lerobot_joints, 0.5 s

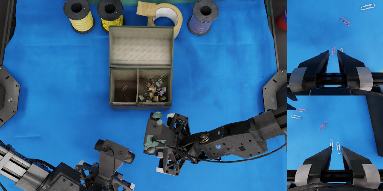R joints 23 13 26 -31 27 61, -129 -39 60, 5 50 -86, 98 -21 -7, 16. L joints -36 26 4 18 66 -110, -205 88 50, 27 -11 -96, -40 -92 -1, 16. Camera -159 11 781, 23 -2 -97, 1 -100 2
{"right_j1.pos": 23.4, "right_j2.pos": 13.4, "right_j3.pos": 26.2, "right_j4.pos": -30.8, "right_j5.pos": 27.0, "right_j6.pos": 61.0, "right_grip.pos": 27, "left_j1.pos": -35.7, "left_j2.pos": 25.9, "left_j3.pos": 3.8, "left_j4.pos": 18.1, "left_j5.pos": 65.6, "left_j6.pos": -110.4, "left_grip.pos": 26}

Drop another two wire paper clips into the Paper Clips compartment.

{"right_j1.pos": 23.4, "right_j2.pos": 14.9, "right_j3.pos": 27.6, "right_j4.pos": -31.2, "right_j5.pos": 25.4, "right_j6.pos": 55.9, "right_grip.pos": 28, "left_j1.pos": -36.1, "left_j2.pos": 27.8, "left_j3.pos": 2.2, "left_j4.pos": 17.5, "left_j5.pos": 66.8, "left_j6.pos": -115.3, "left_grip.pos": 27}
